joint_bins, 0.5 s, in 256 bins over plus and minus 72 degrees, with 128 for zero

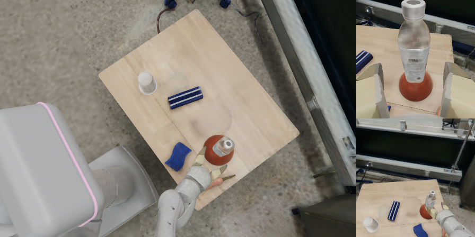R joints -44 24 64 134 25 -30 -39, 442 -148 223, 84 21 -50, 24 -97 -1, 85. Camera 294 -117 1394, 10 15 -98, 84 -55 0

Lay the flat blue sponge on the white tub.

143 130 126 132 158 131 105 169
